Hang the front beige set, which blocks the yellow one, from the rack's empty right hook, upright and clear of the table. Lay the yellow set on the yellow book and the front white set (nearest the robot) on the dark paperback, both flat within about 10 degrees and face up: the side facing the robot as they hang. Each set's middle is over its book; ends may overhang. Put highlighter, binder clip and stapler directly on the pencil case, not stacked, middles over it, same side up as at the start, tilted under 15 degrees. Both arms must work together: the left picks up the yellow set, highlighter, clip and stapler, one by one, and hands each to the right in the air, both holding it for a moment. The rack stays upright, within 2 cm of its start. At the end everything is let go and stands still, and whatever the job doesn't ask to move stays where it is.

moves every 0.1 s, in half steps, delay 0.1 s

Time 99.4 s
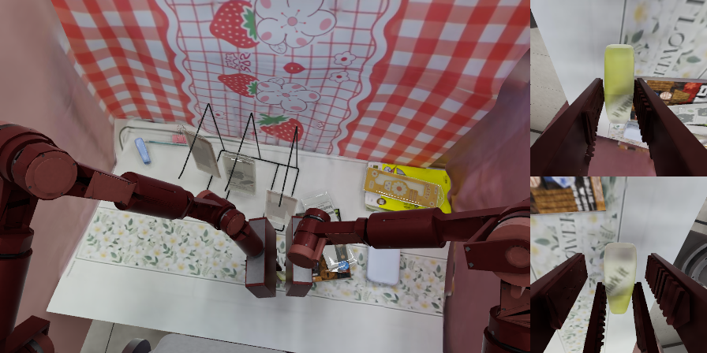C566 R514759298487598484497484401047e582618286 L507759298531594484502516599024e427616307

R500500498500500500494
R500500500500500500494
R500500500500500500489
R500500500500500500489
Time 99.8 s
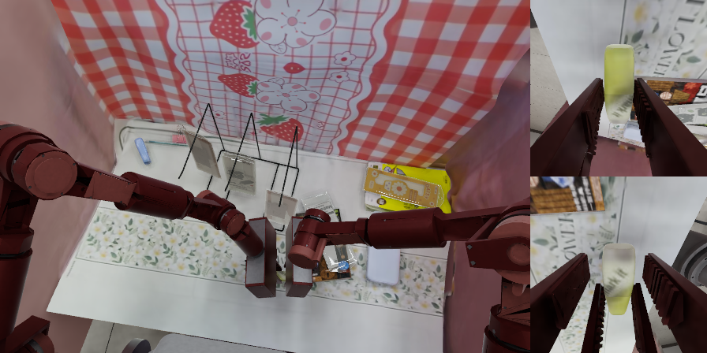C566 R514759298487598484497483401040e583618287 L507759298531594484502516599024e427616307

R500500500500500500489
R500500500500500500489
R500500500500500500489
R500500500500500500489
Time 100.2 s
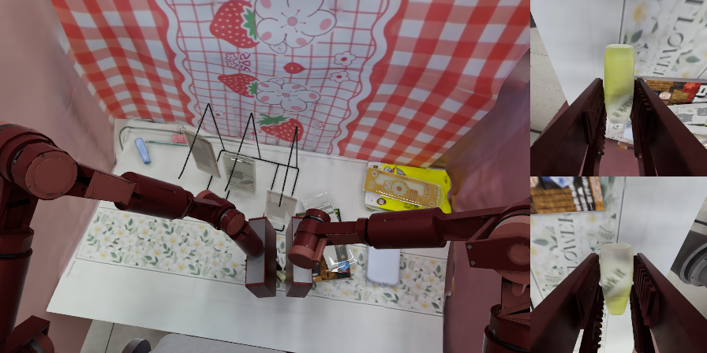C566 R514759298487598484498483401025e583618287 L507759298531594484502516599024e427616307

R500500500500500500489
R500500500500500500494
R500500500500500500494
R500500500500500500494
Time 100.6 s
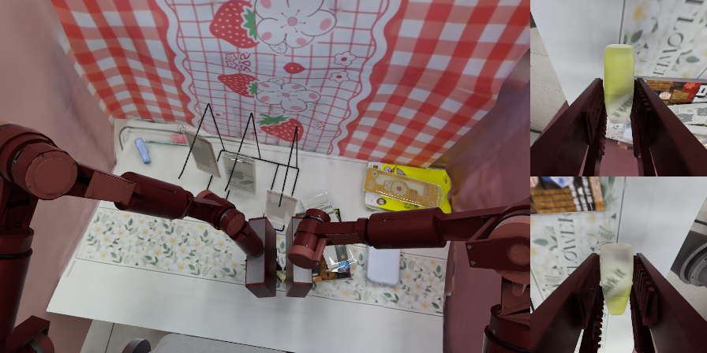C566 R514759298487598484498483401025e583618287 L507759298531594484502516599024e427616307

R500500500500500500504
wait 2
L500500500500500500515
L500500500500500500515
L500500498500500500505
